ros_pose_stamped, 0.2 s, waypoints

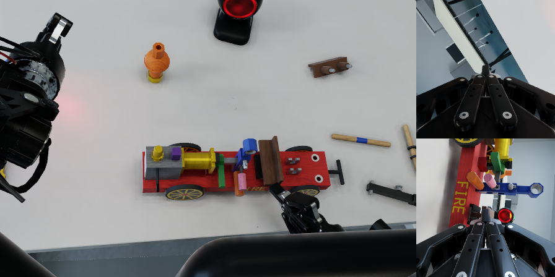R 259 -82 91, 84 48 -26, 23 13 97, 0. L 483 294 242, 88 -9 -46, -35 53 -77, 0. Camera 3 197 883, 41 -18 -89, -9 -98 16
right_pose: {position: {x: 0.2585, y: -0.0821, z: 0.0913}, orientation: {x: 0.398, y: 0.687, z: 0.527, w: 0.305}}
right_gripper: {position: 0.0000}
left_pose: {position: {x: 0.4835, y: 0.2940, z: 0.2425}, orientation: {x: -0.392, y: 0.761, z: -0.282, w: 0.434}}
left_gripper: {position: 0.0000}

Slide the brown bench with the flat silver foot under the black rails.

right_pose: {position: {x: 0.2638, y: -0.0822, z: 0.0914}, orientation: {x: 0.398, y: 0.687, z: 0.526, w: 0.305}}
left_pose: {position: {x: 0.4834, y: 0.2942, z: 0.2430}, orientation: {x: -0.392, y: 0.760, z: -0.282, w: 0.434}}
